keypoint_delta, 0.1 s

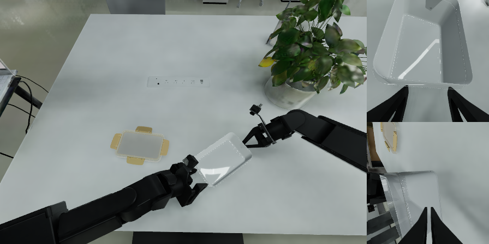R 208 526 204, -75 63 -20, 58 77 28, 5. L 51 540 96, 75 59 29, 53 -27 -80, 55. Base. Camera 593, 0 87 49, 100 0 0

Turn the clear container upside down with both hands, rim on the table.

R505497501491485495491493503 L503492501498505509493487521 B500500500
